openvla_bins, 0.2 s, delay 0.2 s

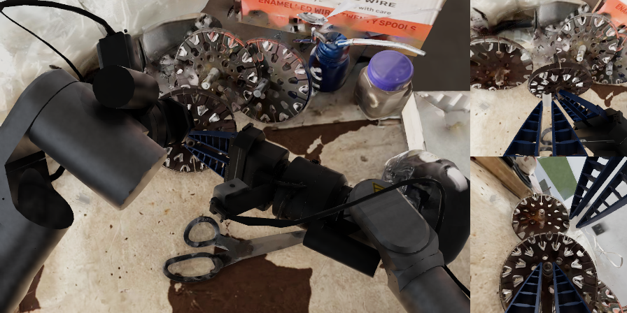R -60 -22 826, -86 -37 36, 13 -83 -54, 14. L -102 -33 757, 6 -9 99, 95 -28 -9, 11. Camera 825, 0 -39 -92

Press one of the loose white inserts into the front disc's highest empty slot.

128 128 128 128 128 128 19 131 125 128 124 129 125 13
